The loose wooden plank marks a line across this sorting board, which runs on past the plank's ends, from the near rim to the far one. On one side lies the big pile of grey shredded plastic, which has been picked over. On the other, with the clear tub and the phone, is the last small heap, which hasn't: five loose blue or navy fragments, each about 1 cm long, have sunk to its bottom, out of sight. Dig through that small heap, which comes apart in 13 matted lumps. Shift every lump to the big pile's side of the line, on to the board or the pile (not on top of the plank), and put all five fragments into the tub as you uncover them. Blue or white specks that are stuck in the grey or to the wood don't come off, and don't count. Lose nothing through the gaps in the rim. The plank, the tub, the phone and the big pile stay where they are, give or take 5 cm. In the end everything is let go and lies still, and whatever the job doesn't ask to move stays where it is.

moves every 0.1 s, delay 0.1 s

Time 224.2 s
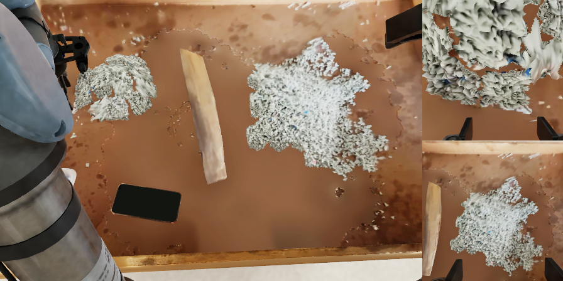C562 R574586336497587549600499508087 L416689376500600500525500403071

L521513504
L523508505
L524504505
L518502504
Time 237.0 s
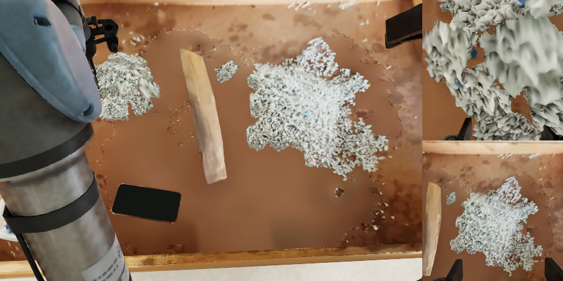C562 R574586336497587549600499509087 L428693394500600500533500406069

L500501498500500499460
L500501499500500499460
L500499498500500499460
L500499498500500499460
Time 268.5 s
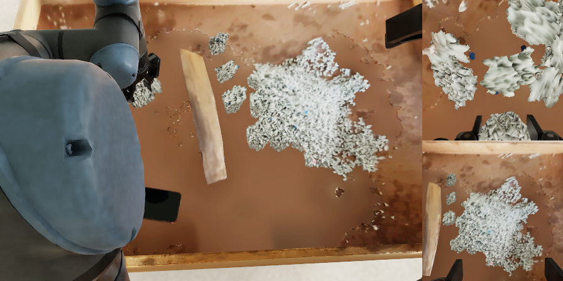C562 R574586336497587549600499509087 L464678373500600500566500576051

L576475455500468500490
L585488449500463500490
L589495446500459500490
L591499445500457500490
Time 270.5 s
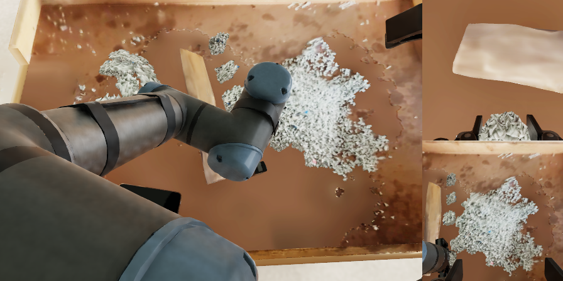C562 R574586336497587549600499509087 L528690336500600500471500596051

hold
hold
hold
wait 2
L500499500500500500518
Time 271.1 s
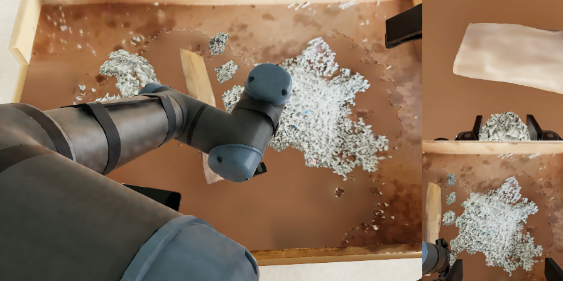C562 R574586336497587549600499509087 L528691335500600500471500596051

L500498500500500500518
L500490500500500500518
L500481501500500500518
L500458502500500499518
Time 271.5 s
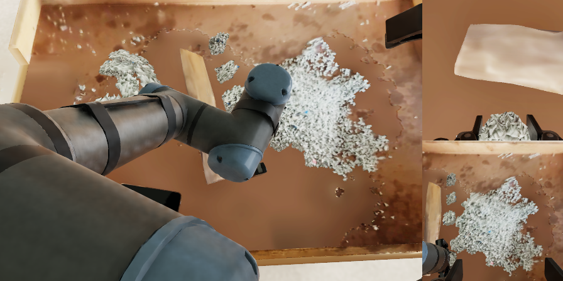C562 R574586336497587549600499509087 L528690335499600500471500596057

L499439502500500499506
L479433513500511499500
L459434524500522500500
L438451537500541500500
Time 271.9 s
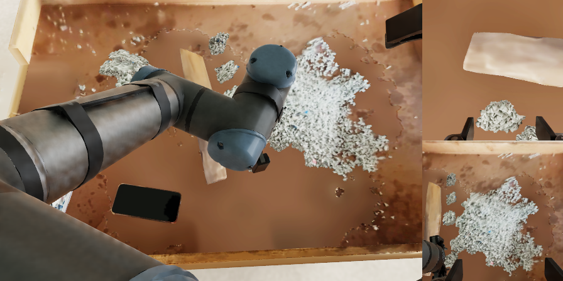C562 R574586336497587549600499509087 L527679336500600500473500596069

L422468545500556500500
L416482549500569500500
L414490549500576500500
L415495549500581499500
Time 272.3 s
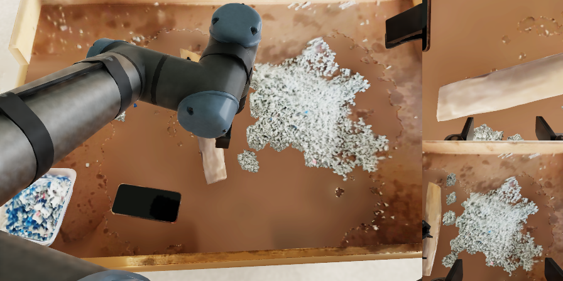C562 R574586336497587549600499509087 L511669346500600499513501599069

L415497549500586499500
L413498550500590499500
L411499552500594499500
L405499555500597499500
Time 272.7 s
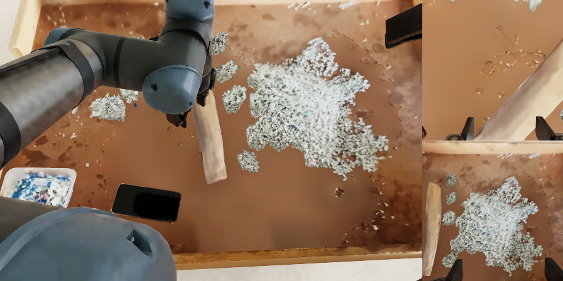C562 R574586336497587549600499509087 L494668356500600500564500576069

L399499558500601499500
L395499560500598499500
L391499562500596500500
L399500557501583500500
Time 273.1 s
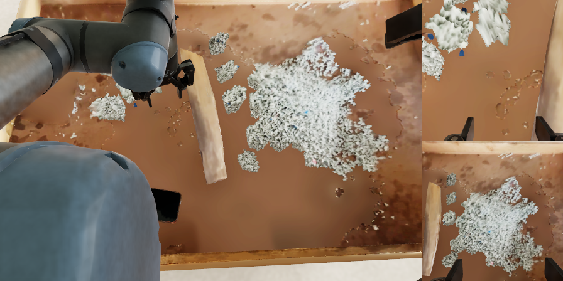C562 R574586336497587549600499509087 L478668365500600499596500528069

L408500551501571500500
L427500540501554500500
L447500528500538500500
L467500517500522500500
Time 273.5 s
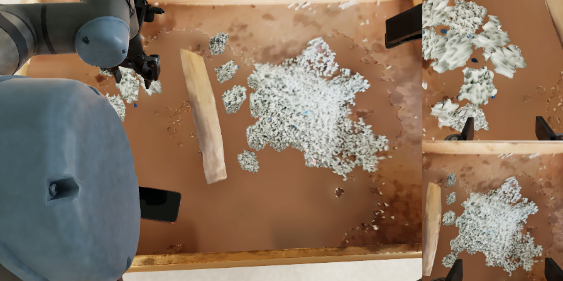C562 R574586336497587549600499509087 L459668376500600500597500475069

L482500509500511500500
L491500505500505500500
L496500502
L498500501
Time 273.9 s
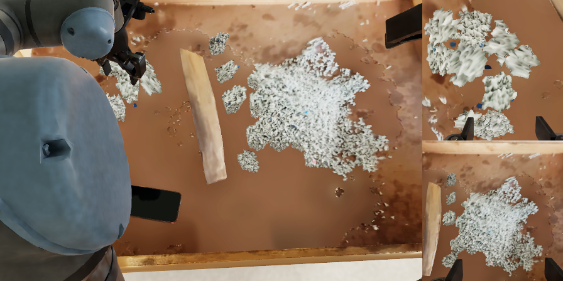C562 R574586336497587549600499509087 L453668379500600500592500462069

hold
hold
hold
hold
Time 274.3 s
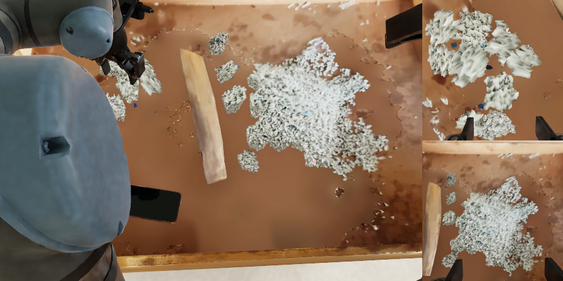C562 R574586336497587549600499509087 L453668379500600500592500461069

hold
L502505504500498500509
L504510509500497500509
L505523513500494500509
L506535516500491500509
L505543513500492500505
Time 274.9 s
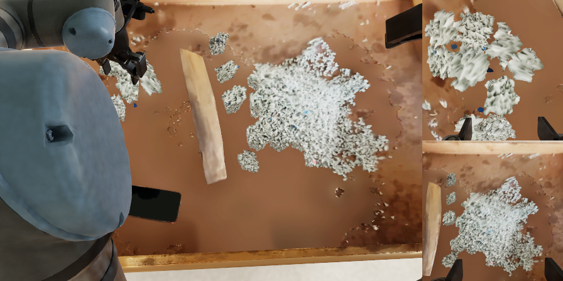C562 R574586336497587549600499509087 L453671381500600500593500463075

L504547509500494500500
L503542505500497500500
L502538501
L501532500
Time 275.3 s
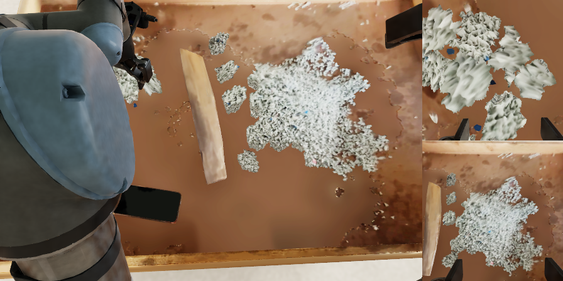C562 R574586336497587549600499509087 L454681384500600500595500469078

L501527499
L501519499
L501513499
L501508499
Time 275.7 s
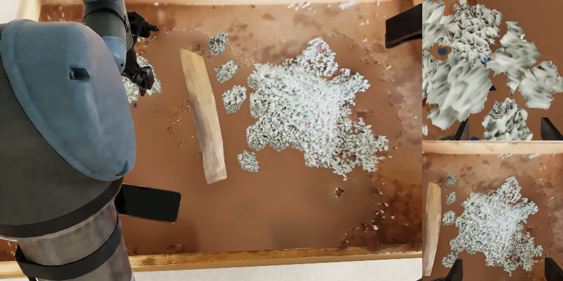C562 R574586336497587549600499509087 L454687384500600500595500469078

L501504499
L501502499
hold
hold
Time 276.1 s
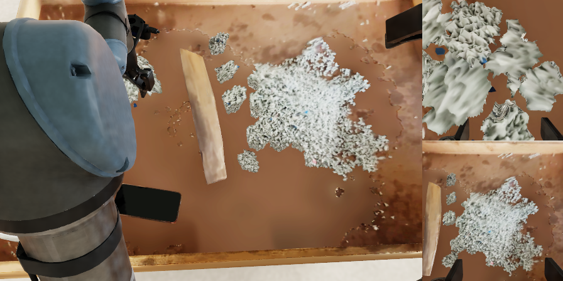C562 R574586336497587549600499509087 L454689384500600500595500469078

hold
L500501500500500500460
L500501500500500500460
L500501500500500500460
hold
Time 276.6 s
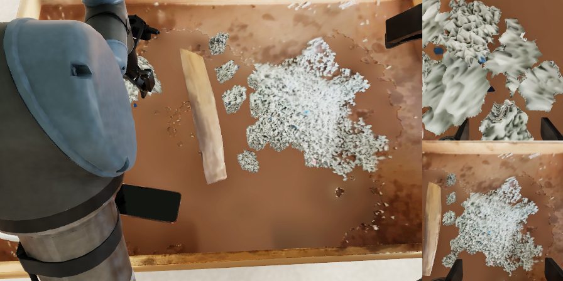C562 R574586336497587549600499509087 L455689383500600500595500469074

L500500500500500500460
L500500500500500500460
L500500500500500500460
L500500500500500500460
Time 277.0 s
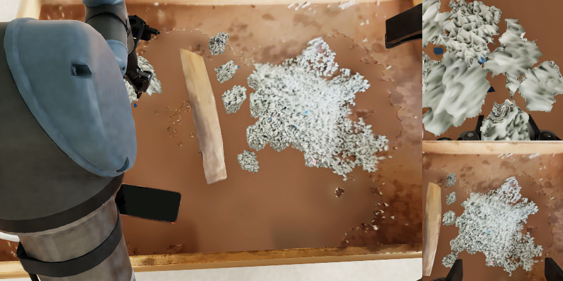C562 R574586336497587549600499509087 L455689384500600500595500469046

L500500500500500500460
L500492500500500500460
L500485500
L500467500
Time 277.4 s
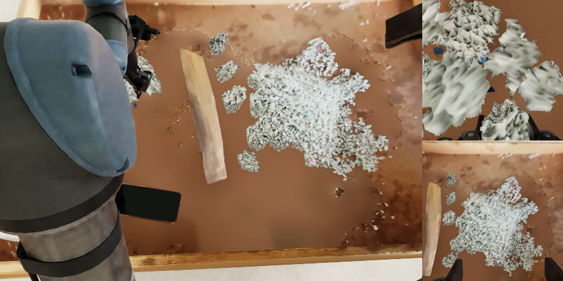C562 R574586336497587549600499509087 L455689383500600499595500469046

L499450502
L512436508501497500490
L524426513501494500490
L548440524501490500490
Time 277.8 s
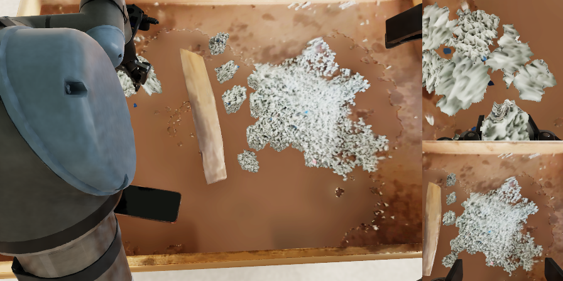C562 R574586336497587549600499509087 L455679384500600499595500469045

L568456532500487500490
L583474539500484500490
L593487543500482500490
L598495545500480500490
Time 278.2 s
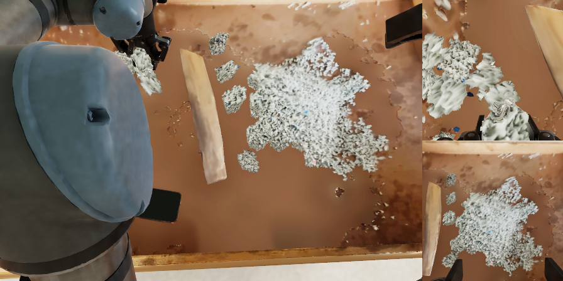C562 R574586336497587549600499509087 L469667391500600500598500479045

L600498546500479500490
L601500546500478500490
L601501546500478500490
L602502546500479500490
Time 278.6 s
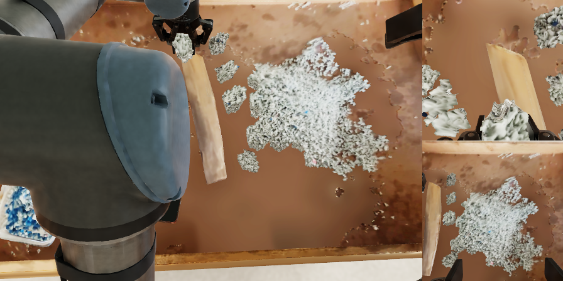C562 R574586336497587549600499509087 L493667402500600499600500496045

L602503546500480500490
L590523541500483500490
L578542535500485500490
L554555524500489500490
